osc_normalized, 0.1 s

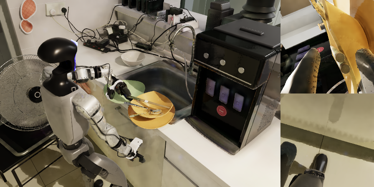R 249 -186 -275, 56 -2 -83, 7 -99 7, 77. L 301 -89 72, -18 -96 -20, 35 13 -93, 37. Camera -443 -793 784, 63 54 -56, 65 -76 0

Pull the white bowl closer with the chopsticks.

[0.000, 0.000, 0.000, 0.000, 0.000, 0.000, -0.99, 0.001, -0.004, -0.003, -0.006, -0.011, -0.002, 0.07]
